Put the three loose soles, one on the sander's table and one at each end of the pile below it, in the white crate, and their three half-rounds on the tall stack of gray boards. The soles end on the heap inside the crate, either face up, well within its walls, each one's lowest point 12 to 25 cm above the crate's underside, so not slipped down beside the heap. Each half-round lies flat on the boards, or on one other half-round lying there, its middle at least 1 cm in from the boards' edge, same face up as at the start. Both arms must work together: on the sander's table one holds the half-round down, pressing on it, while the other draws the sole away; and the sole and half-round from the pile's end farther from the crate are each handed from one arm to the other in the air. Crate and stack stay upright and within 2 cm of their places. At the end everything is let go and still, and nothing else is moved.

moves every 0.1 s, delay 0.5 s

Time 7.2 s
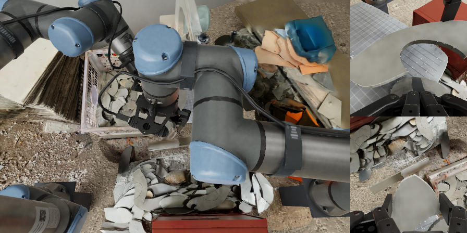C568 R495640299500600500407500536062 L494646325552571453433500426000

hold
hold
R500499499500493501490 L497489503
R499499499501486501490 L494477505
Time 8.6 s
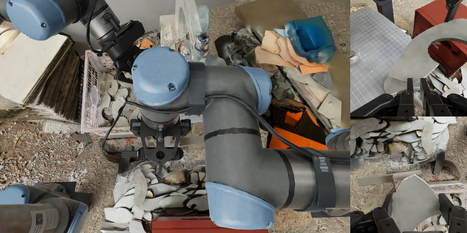C568 R493636288496600503400496493062 L484630324550577460441497419012

R498501498503465502490 L479490472504483513523
R498501497503465503490 L482492469504483513513
R498500498503465502490 L486496465504484512522
R498500498503465502490 L488499463504484513512
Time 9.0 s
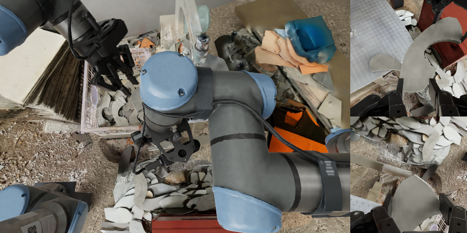C568 R492637288491600504414494450062 L472622318544586474460494409035

R498500499502466502490 L492502460504484512520
R498501498502467502490 L494504460504485512511
R498500499502473502490 L497505463503486510517
R499500499502478502490 L498505466503488509509
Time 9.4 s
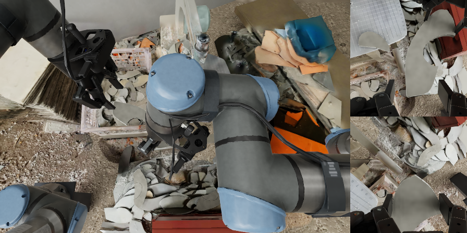C568 R491637287487599503444495417062 L464619308534593488481494402058

R499500500501488501490 L499503480502492505508
R500500500500495500490 L500501491501497502500
hold
hold
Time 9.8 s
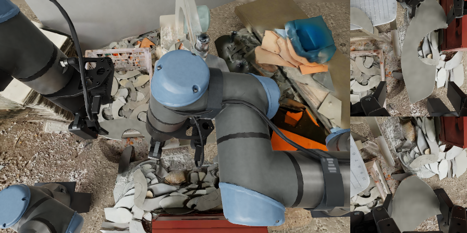C568 R490637286484599499484497401062 L461620294520598498502497400079

hold
hold
L502511502
L504522503
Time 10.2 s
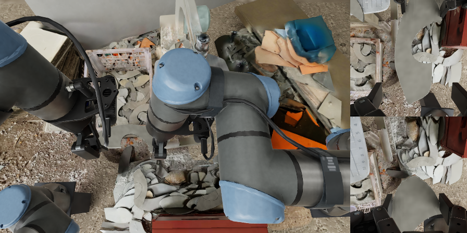C568 R490637286483598498499498400062 L461620287514599502511500401087

L505528502499501501495
L505524501499501500495
L503519501499501500495
L502517500
L501509500500500500460
L501505500501500500460
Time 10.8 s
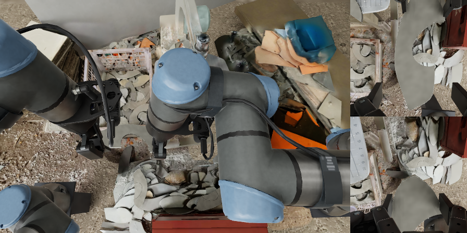C568 R490637286483599498499498400062 L461625287514599501511500401087

L500501500501500500460
L500501500500500500460
L500500500500500500460
L500500500500500501460
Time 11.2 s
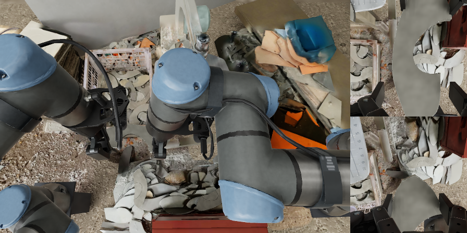C568 R490637286483599498499497400062 L463632288514599500510499400082

R500499500500500500523 L500500500500500501460
R500499500500500500523
R500499500500500500523
R500499500500500500518
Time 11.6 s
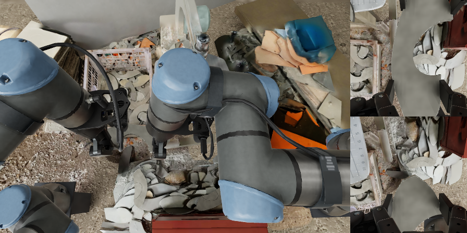C568 R490637286483599498499497400062 L463633288514599501510500400059

R500500500500500500506
hold
hold
hold
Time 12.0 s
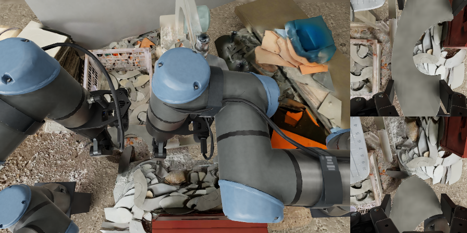C568 R490637286483599498499497400073 L463633288513599501510500400059

R508490500
R515479500
R532476492501498500500 L496501511500495499490
R543480483501495500500 L491502522501491499490
R554494472501492499500 L485504540502484499490
R555502468501491499500 L481504548502481499490
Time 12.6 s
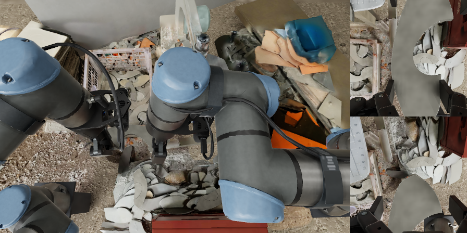C568 R490637286483599498499497400085 L463633288513599501510499400059

R555517467501490499500 L477506561502476499490
R553524470501490499500 L475507565502474498490
R547538477501490499500 L475512569503471498490
R542545481500490499500 L475516567503470498490
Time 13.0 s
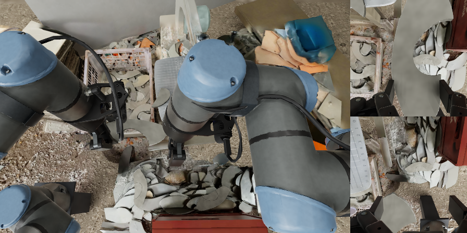C568 R502630282484599498502498400085 L461633293514599502517500401059

R536553487501491499500 L478526564503469499490
R533556488500491499500 L480534561503468498490
R530558490501491499500 L486547554503466498490
R529558491501490499500 L489554548503466498490
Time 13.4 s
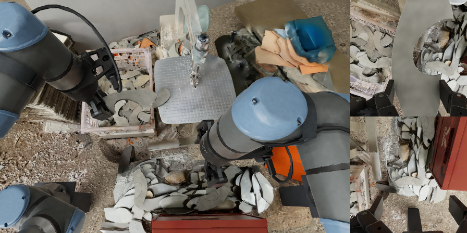C568 R521637271486599497514499401085 L453635315514598510546502411058

R529557491501491499500 L495563537502468498490
R529558492501491499500 L498567530503469498490
R529558491500491498500 L502571521503471498490
R529559491501491498500 L504572517503472499490
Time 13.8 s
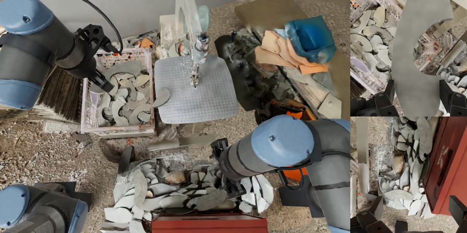C568 R534656266488599496525500403085 L446645339511598519577504436058

R528560491501491498500 L505572514502473499490
R527561492501491499500 L506573514502473499490
R523562493500490499500 L505573512502473498490
R521562493500491499500 L504573511502473498490
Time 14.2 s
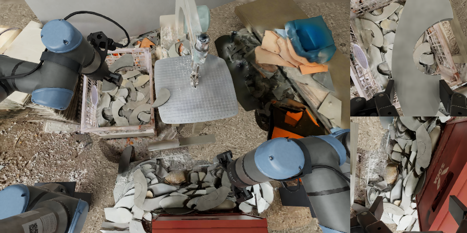C568 R545678263490599496536500407085 L444667353504596526596503473058

R518564493501494499500 L502573507501482499490
R517564493501497499500 L502574505501492500490
R513565495 L501575501
R511565496 L500575499
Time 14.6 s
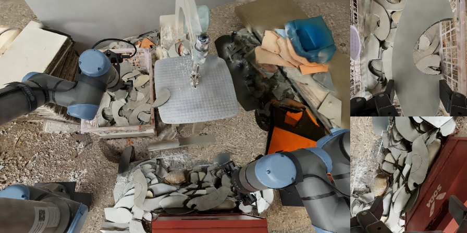C568 R555700260492600496547500412085 L446694359496596529600502508058

R507566496 L500569498
R506567496 L500563498
R504565497 L500549499
R505563497 L500540499
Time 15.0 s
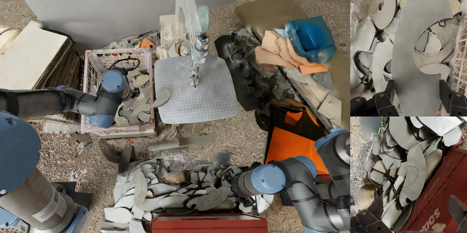C568 R561723257493600496553500415085 L447721362492595530596500527058

R503551497 L500528500
R502542498 L500522500
R500522499 L500511500
R500510499 L500505499
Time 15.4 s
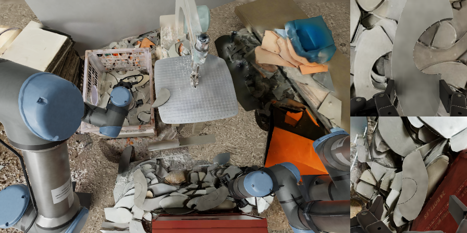C568 R564748256493600496553500415085 L447745361491595530596500527058

hold
hold
hold
hold
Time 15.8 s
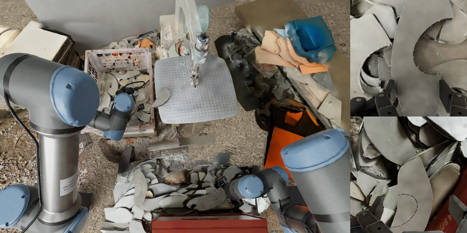C568 R565766255494600496553500415085 L447755361491595530596500527058

L500500499500500500521
L500499499500500500521
L500499500500500500521
L500499500500500500517
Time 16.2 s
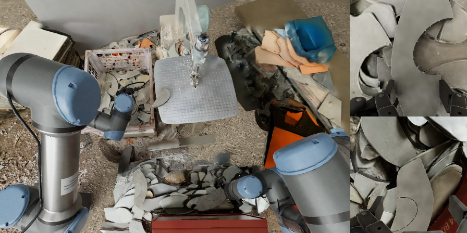C568 R565767255494600496553500415085 L447756361491595530596500527058

hold
L500498501
L500498501
hold
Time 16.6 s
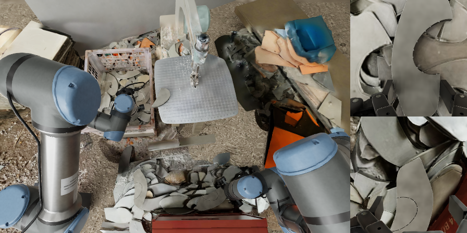C568 R565767255494600496553500415085 L447756361491595530596500527069

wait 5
R500510500 L500487500
R500521499 L500475500
R500527499500499500495 L500462500
R501524499500499500495 L500459500
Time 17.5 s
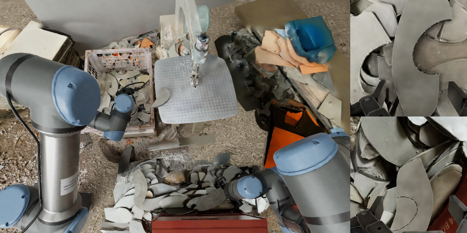C568 R565767255494600496553500415085 L447756361491595530596500527080

R501519500500499500494 L500456498
R501517500 L499456497
R501511500500500500460 L498457493
R501506500500500500460 L497458491
R501502501500500500460 L496459488
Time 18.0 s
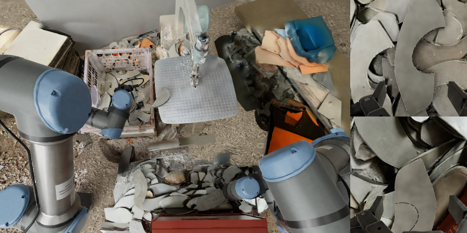C568 R565773254493600496553500415082 L447746361491595530596500527080

R502501501500500499460 L495459487
R502496501500500499460 L494460485
R502490501500500499460 L494460483
R501483501500500500460 L494464484
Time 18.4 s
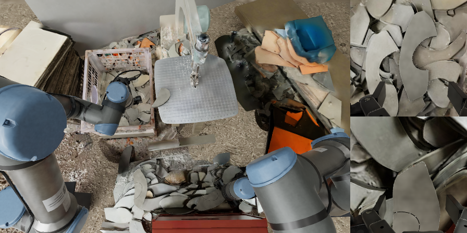C568 R564779254493600496554500416071 L446730359491595530596500527080

R501480501 L495467485
R501477500 L497481491
R501476500 L499492496
R501484501
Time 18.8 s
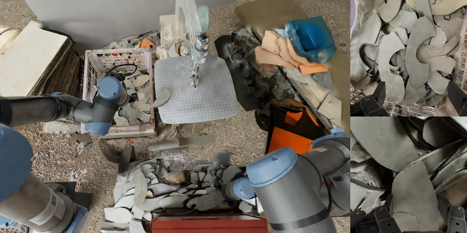C568 R565778254493600496554500416060 L444715354491595530596500527080

R501494501
hold
R502501501
hold
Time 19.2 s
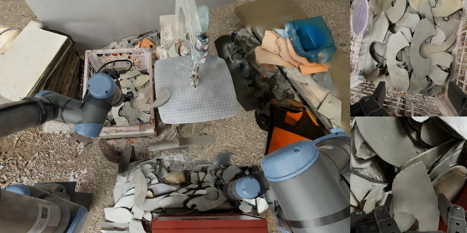C568 R565770254493600496554500416060 L442705350491595530596500527080

hold
hold
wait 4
R499488501 L499494489499505500500
R497475503499500501490 L498489478498509501500
